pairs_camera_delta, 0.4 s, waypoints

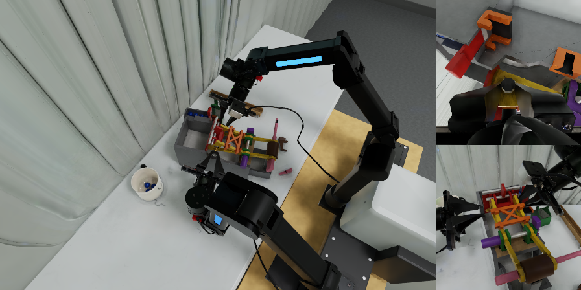R 19 -71 886, -43 86 26, 90 38 22, 20. L -12 35 827, 23 -83 50, 90 38 21, 24. Camera 874, -1 -52 -86

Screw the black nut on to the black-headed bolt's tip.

R: position x=+0 y=+0 z=+0 rotation rx=+0.0 ry=+0.1 rz=+0.0 grip=-20 | L: position x=+2 y=-9 z=+4 rotation rx=+0.1 ry=-0.1 rz=-0.2 grip=-24
